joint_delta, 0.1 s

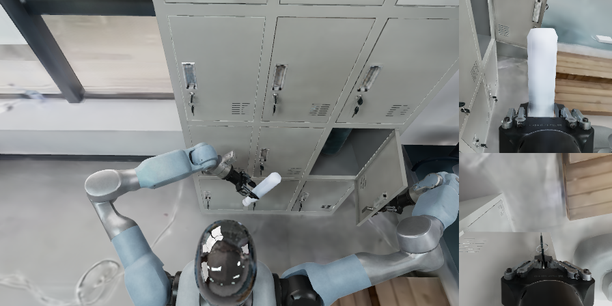R joints -97 -26 22 46 -113 -36 87, 365 -657 663, 6 37 -93, -98 20 1, 5. L joints -51 -56 75 -99 -87 35 38, 392 -119 760, -17 -72 -68, -98 5 19, 48. Camera -101 -7 1778, 56 1 -83, 2 -100 0

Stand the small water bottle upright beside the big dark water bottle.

R501501501500501500495495 L500498497501498499501455
